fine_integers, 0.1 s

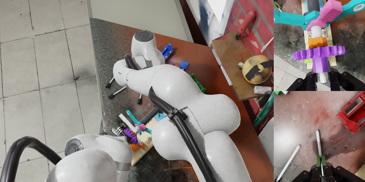R 699 -141 14, -3 1 -100, -44 -90 0, 5. L 424 1 107, 27 -43 -86, -85 -53 0, 24. Camera 2 62 1208, 50 -13 -86, -25 -97 0
69948,-14119,1442,-30549,7019,493,541,42393,109,10674,24536,-13546,6699,2441

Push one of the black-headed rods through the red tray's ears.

69936,-14114,1426,-30558,7033,492,0,42377,118,10661,24517,-13531,6715,2937
